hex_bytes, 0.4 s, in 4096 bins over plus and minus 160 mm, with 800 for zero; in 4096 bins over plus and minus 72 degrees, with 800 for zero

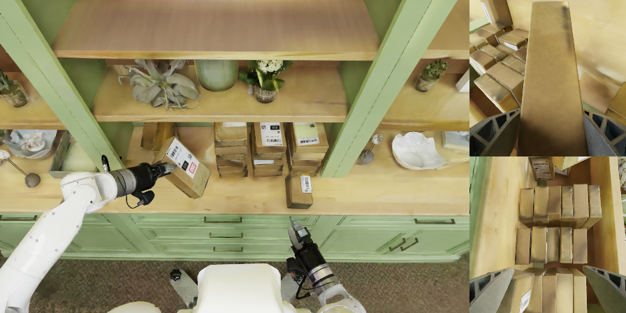R 186 950 342, -38 11 92, -5 -99 10, 73. L -222 825 490, 55 59 59, -77 63 10, 48. Camera 1085, -1 84 54, 100 1 0

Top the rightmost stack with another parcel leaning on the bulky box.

7E999F7ED7AF9AE7EC264A0B6AB8B797A85E74FF4C
